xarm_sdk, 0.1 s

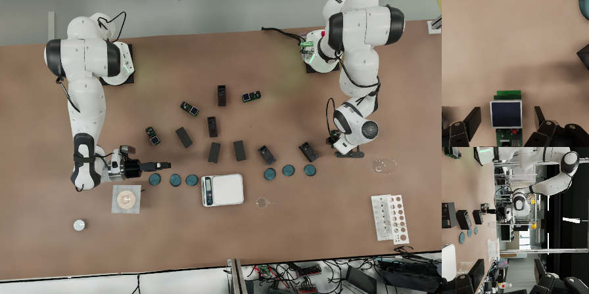R 509 -242 285, -3 100 0, 0 0 100, 69. L 439 547 26, 0 1 -100, -10 -100 -1, 70. Camera 584 -39 1525, -11 1 -99, 7 100 0
right.set_servo_cartesian([508.6, -242.4, 285.2, 90.0, 0.0, -178.2])
right.set_gripper_position(668)
left.set_servo_cartesian([439.3, 546.7, 25.9, -179.4, -0.1, -5.5])
left.set_gripper_position(682)

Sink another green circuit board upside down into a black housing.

right.set_servo_cartesian([508.8, -242.2, 285.0, 90.0, 0.1, -178.2])
right.set_gripper_position(662)
left.set_servo_cartesian([439.5, 546.6, 26.0, -179.4, -0.1, -5.5])
left.set_gripper_position(645)
